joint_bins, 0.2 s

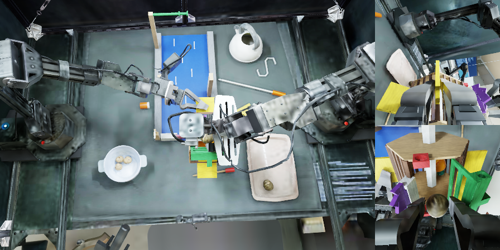R joints 23 7 -17 -16 81 24, -125 -30 287, 14 38 -92, -99 4 -13, 31. L joints 12 4 38 42 -47 -103, -17 -30 220, -31 -95 -8, -28 1 96, 6. Camera -316 27 970, 32 -1 -95, -6 -100 -1

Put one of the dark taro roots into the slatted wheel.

128 128 129 128 128 128 78 128 128 128 128 128 128 0
